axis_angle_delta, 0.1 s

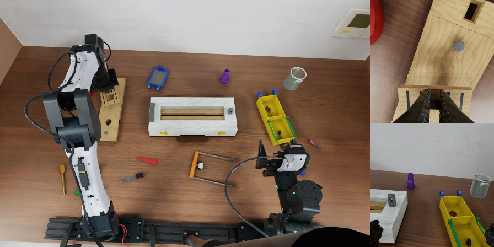R 240 -244 186, 100 6 -8, 7 -100 7, 89. L 492 335 65, 16 6 -98, 36 -93 0, 7. Camera -32 33 836, 45 0 -89, 3 -100 2

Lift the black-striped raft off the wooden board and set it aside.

right position: 0.0 0.0 0.0
left position: 0.1 -0.1 0.4; rotation: 0.29 -0.96 0.04 0.7; gripper: 0.0
